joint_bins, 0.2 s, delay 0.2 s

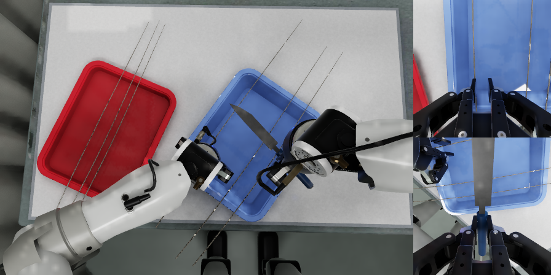R joints -82 -16 94 -99 -2 36 73, 346 -29 219, -2 5 -100, 72 -69 -5, 15. L joints -44 29 -74 -95 -37 26 -69, 360 115 74, 18 -11 -98, -58 -82 -1, 22. Camera 290 113 837, 15 1 -99, 2 -100 -1

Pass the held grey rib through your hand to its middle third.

128 128 128 128 127 128 127 0 126 123 128 136 129 125 127 67
